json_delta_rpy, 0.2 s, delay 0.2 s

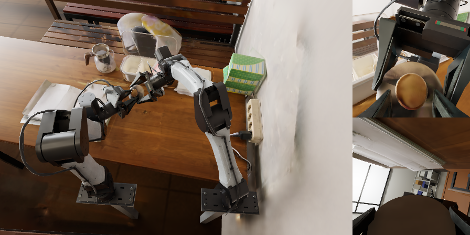R 372 159 134, -28 83 -49, -85 -45 -28, 76. L 356 173 140, 73 -68 -10, -69 -72 -8, 44. Camera -148 -18 823, 52 1 -86, 6 -100 3

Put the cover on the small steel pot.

{"right": {"position": {"x": -0.6, "y": -0.3, "z": -2.1}, "rotation": {"roll": -0.2, "pitch": 0.1, "yaw": -0.1}, "grip": 0.74}, "left": {"position": {"x": -0.4, "y": 0.2, "z": -0.2}, "grip": 0.46}}
